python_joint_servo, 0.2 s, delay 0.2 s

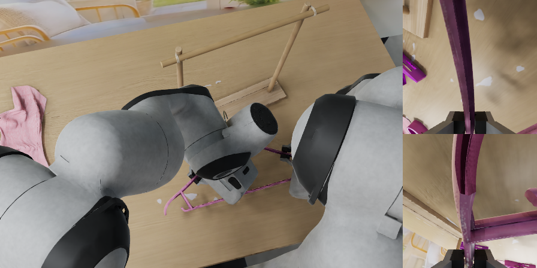R joints -14 5 -26 -159 79 125 46, 317 -346 105, 50 60 -63, -85 47 -24, 9. L joints -31 23 -22 -126 31 120 24, 320 -123 104, 3 47 -88, -81 -51 -30, 8. Camera -4 -43 1070, 40 -11 -91, -27 -96 0
right.servo_j([-0.238, 0.095, -0.460, -2.779, 1.377, 2.176, 0.811])
right.gripper.move(0.009)
left.servo_j([-0.538, 0.396, -0.390, -2.201, 0.541, 2.101, 0.422])
left.gripper.move(0.008)

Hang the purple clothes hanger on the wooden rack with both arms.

right.servo_j([-0.315, 0.041, -0.516, -2.786, 1.527, 1.939, 0.488])
right.gripper.move(0.000)
left.servo_j([-0.652, 0.290, -0.327, -2.235, 0.857, 2.115, 0.084])
left.gripper.move(0.000)
